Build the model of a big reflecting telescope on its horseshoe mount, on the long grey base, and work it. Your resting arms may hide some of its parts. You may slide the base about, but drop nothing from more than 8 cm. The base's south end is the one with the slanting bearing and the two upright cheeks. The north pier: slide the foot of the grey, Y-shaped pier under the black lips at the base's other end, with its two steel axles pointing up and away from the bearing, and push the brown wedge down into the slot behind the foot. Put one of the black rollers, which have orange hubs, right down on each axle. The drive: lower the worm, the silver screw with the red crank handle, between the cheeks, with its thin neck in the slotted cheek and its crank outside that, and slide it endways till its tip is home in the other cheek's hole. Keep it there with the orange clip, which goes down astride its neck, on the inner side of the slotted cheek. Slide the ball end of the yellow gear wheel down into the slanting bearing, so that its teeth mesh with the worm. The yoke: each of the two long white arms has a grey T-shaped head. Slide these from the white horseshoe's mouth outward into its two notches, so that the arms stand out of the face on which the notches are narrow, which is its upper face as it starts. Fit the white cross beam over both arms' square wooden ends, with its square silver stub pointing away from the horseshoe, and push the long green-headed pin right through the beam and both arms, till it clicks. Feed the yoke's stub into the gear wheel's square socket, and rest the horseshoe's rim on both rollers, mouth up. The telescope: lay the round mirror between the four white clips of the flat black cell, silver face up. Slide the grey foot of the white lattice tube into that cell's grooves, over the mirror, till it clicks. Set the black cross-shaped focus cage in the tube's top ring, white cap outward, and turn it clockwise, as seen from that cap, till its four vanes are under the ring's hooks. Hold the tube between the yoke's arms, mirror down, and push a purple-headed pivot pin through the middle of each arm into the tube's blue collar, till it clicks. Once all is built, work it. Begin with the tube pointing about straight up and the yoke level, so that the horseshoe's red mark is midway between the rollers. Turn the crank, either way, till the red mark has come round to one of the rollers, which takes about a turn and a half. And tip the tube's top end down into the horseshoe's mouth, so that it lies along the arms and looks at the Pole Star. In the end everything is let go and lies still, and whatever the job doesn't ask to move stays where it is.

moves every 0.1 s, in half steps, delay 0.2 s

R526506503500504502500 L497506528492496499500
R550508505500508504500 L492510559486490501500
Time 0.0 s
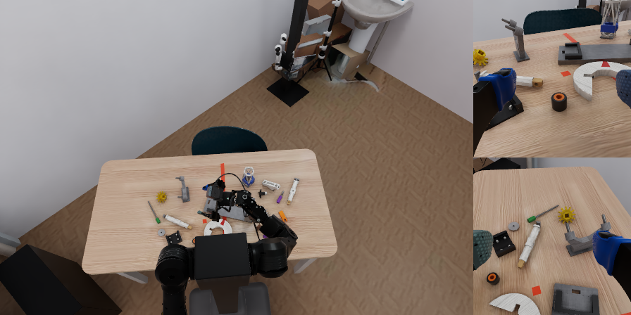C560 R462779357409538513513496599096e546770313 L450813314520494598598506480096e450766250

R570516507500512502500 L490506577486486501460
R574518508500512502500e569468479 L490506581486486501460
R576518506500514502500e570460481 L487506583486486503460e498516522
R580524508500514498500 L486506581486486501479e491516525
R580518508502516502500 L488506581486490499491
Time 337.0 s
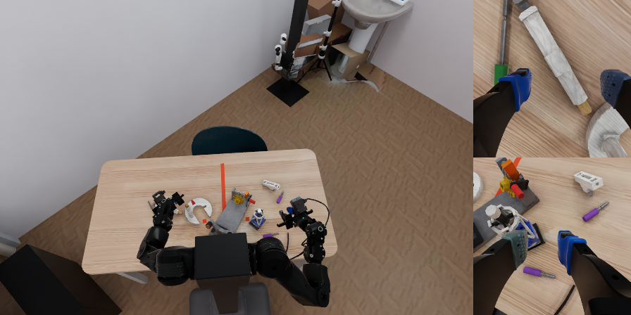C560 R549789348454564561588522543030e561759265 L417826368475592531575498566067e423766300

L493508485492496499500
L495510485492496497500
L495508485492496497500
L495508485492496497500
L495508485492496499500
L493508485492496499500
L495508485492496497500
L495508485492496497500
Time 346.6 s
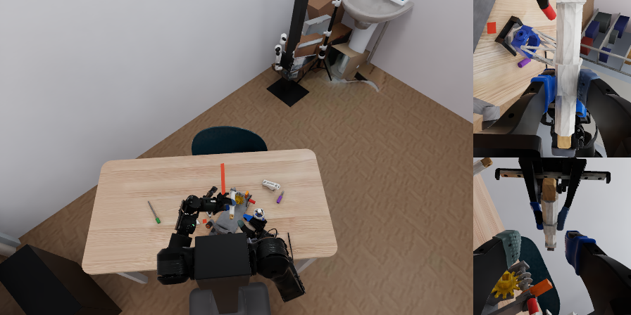C560 R504793344425477562546414524043e546772272 L497791356583553516549416521020e443776296

L514512497
L515512495498502498490
L513510495
L508506497
L504504496
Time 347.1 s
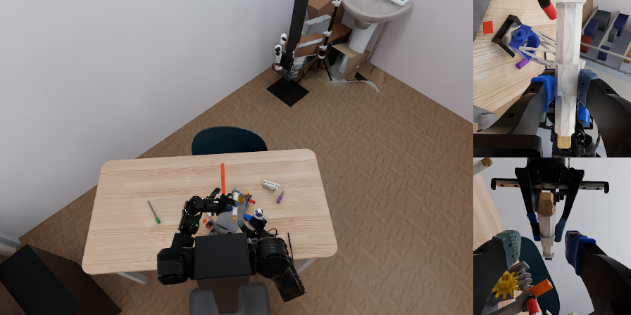C560 R504793344425477562546414524043e546772272 L500793356584552516549415521020e445776296

L502504496
L500504498
L500504498
L500504496
L500502496
hold
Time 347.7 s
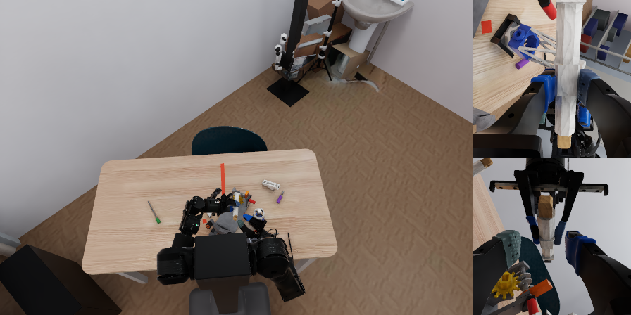C560 R504793344425477562546414524043e546773272 L500794356584552516548415522020e445776296

L500502496
L500502496
L500504498
L500504496
L500504496
R489496511 L500502496
R478494520500502502500 L500504496
R482492518 L500504496
R482490514 L500504496
R484492514 L500502498
R485490513502502502500 L500504496
R489492509
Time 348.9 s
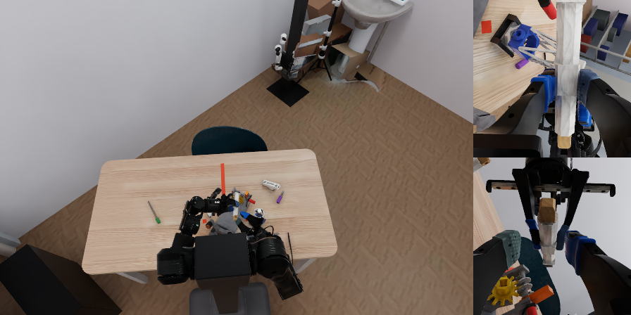C560 R500792347425477562546414523043e545774274 L500794356584552516548415522020e445776296

R489494509
R489494511
R487492511
R487494509
R491494507
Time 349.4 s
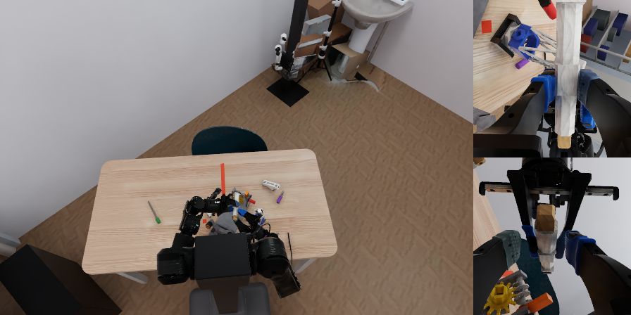C560 R498791349426477563546414523043e543775275 L500794356584552515548415522020e445776296

R498496504
R500498502500500502460
R500498500500500502460
R500498500500500502471
R498498500500500500482
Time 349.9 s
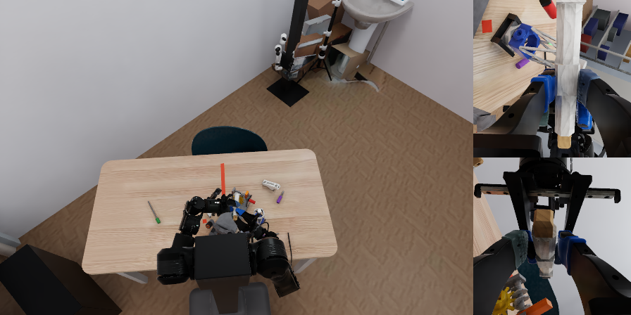C560 R497791350426476563547414522019e543775276 L500794356584553515549416522020e445776296

R498498500500500500482
R498500500498500500482
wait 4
L502500500500500500514
L502500500500500500512
L502498500500500500510
hold
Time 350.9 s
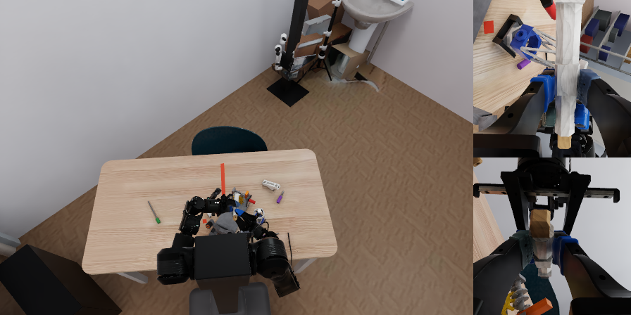C560 R496791350426477563546414523019e543775276 L500794356584553515549416521030e445776296

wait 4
L484490498
L468482497
L460480496
L460484496
L474492497
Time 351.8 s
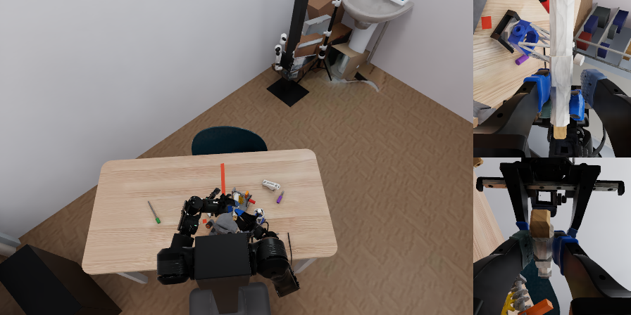C560 R496791350426477563546414523019e543775276 L497791355584552515549415521031e443776296

L486498501
L496502500
hold
L496500500
hold
L496502502
L496502502
L496502500
hold
L496502502
L496502502
L496500502
L468490499505500507500
L438482494513500513500
L448488497511498511500
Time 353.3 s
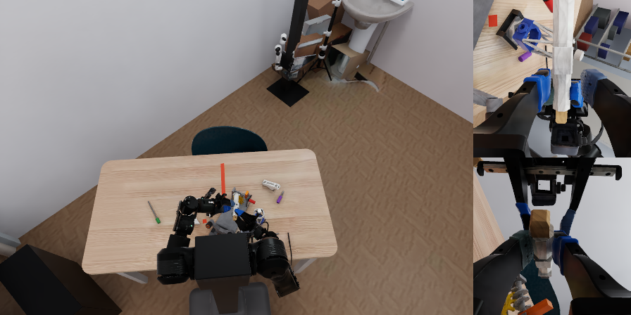C560 R496791350426477563546414523019e543775276 L493790354584553514550416520031e440775294

R497488508494500499490 L446494495511500513500
R494476516488502497490 L437492491513502515500
R492466517488500497490 L418488494516500522500
R495478508492498497490 L444494494511498515500
R487484511488502497490 L446496493511500515500
